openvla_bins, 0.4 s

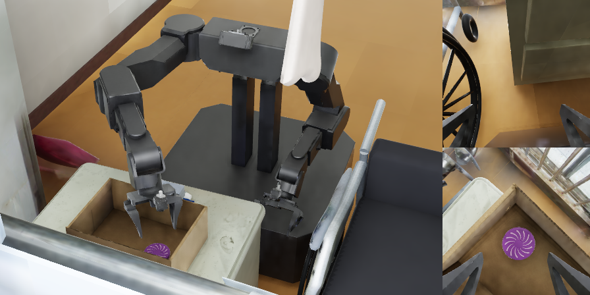R -147 186 1579, 14 96 25, -93 21 -29, 77. L 153 238 2040, -34 93 -15, -90 -27 36, 99. Base. Camera 1230, 0 -79 -61

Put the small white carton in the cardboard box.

127 99 143 138 163 151 254 128 128 128 128 128 128 252 128 128 128
